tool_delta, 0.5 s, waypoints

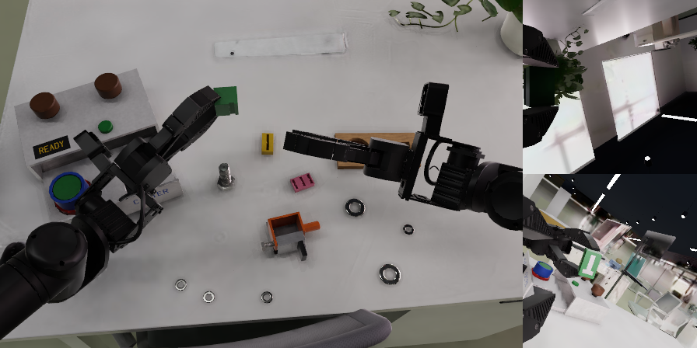R 47 597 379, -96 5 27, 20 79 57, 67. L -79 577 436, 69 -17 70, 2 -97 -26, 48. Camera 767, 0 88 47, 100 0 0

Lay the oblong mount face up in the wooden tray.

R511500530502530528501 L501501500499501500455
